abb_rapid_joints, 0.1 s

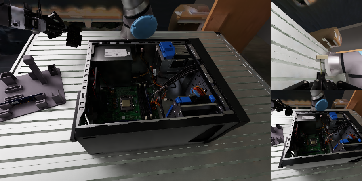R joints 6 -63 101 -66 -107 -89, 87 -323 108, -38 80 -47, 0 50 86, 3. Camera 755 -111 474, -60 13 -79, 12 99 7
MoveAbsJ [5.8,-63.0,101.0,-66.3,-107.2,-88.6], vmax, fine, tool0;
g_MoveTo 2.5;

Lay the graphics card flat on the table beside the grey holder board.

MoveAbsJ [5.1,-57.9,103.6,-74.0,-107.9,-88.8], vmax, fine, tool0;
g_MoveTo 0.0;
